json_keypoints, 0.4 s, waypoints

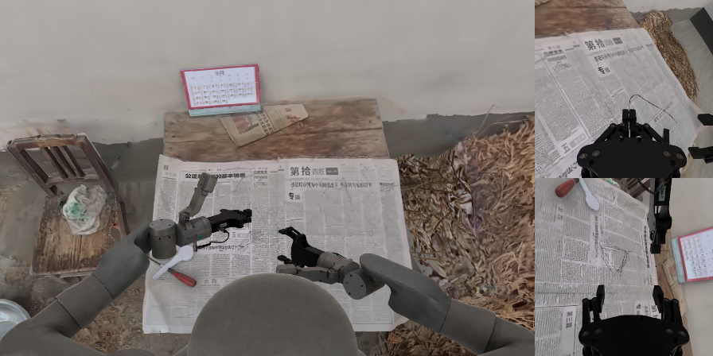R 362 -24 194, 46 69 -55, 77 -1 64, 66. L 456 77 175, 48 -73 -48, -50 -68 54, 1. Camera 19 -3 1293, 44 2 -90, 3 -100 -1
{"right": {"points": [306.5, -107.6, 260.0, 329.0, -24.0, 166.5, 395.2, -24.8, 221.0]}, "left": {"points": [399.3, 164.6, 232.7, 451.3, 69.5, 180.2, 461.7, 83.6, 169.0]}}

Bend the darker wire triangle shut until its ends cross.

{"right": {"points": [313.1, -97.0, 277.5, 333.4, -16.0, 180.4, 400.5, -11.5, 239.4]}, "left": {"points": [399.3, 164.6, 232.8, 451.6, 69.7, 180.1, 461.5, 83.3, 169.3]}}
